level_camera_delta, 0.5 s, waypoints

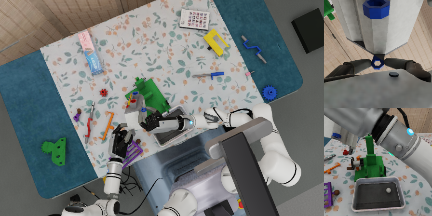R -69 1079 109, -71 13 69, -65 -50 -57, 19, tips -11 75 129, -9 119 135, -17 87 82, -34 86 77, -53 91 74. L -127 1129 41, 62 -45 64, -29 63 72, 21, tips -5 72 133, -4 118 140, 7 85 85, 25 87 81, 44 93 78. Camera 1385, 0 99 11, 100 0 0

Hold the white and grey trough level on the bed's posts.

R500500500500500500481t500500500 L511491513500500500499t500501500
